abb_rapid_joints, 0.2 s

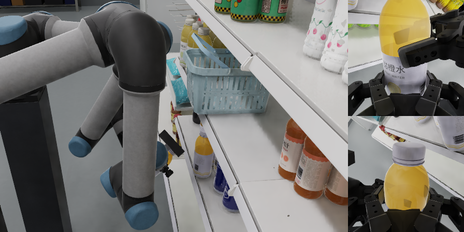R joints -165 -16 110 -210 -44 -9, 441 145 -209, 10 78 -62, 61 -54 -58, 64. L joints -202 1 122 -256 -122 -17, 396 141 -246, 33 -71 -63, -43 -70 57, 62. Camera 358 -879 506, 12 88 -47, 99 -14 0
T_ROB_R: MoveAbsJ [-164.6,-15.8,110.2,-209.8,-43.7,-8.9], vmax, fine, tool0;
T_ROB_R: g_MoveTo 64.2;
T_ROB_L: MoveAbsJ [-202.4,1.1,122.0,-255.7,-121.8,-17.0], vmax, fine, tool0;
T_ROB_L: g_MoveTo 62.1;

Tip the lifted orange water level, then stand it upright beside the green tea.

T_ROB_R: MoveAbsJ [-165.1,-19.0,108.3,-187.7,-41.7,-8.7], vmax, fine, tool0;
T_ROB_R: g_MoveTo 24.0;
T_ROB_L: MoveAbsJ [-199.7,-4.0,123.9,-239.6,-130.4,-20.6], vmax, fine, tool0;
T_ROB_L: g_MoveTo 22.2;
